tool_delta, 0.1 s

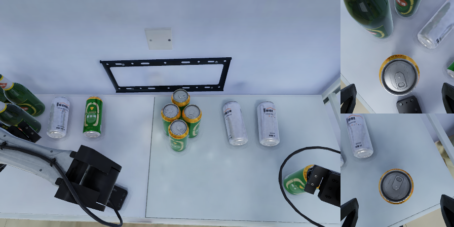R 376 569 104, 22 82 52, 93 -1 -37, 98. L -470 583 201, -30 91 26, 66 0 75, 98. Camera 787, -4 88 47, 100 5 0

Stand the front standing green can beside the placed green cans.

R493497511501499499501 L500500500500500500501
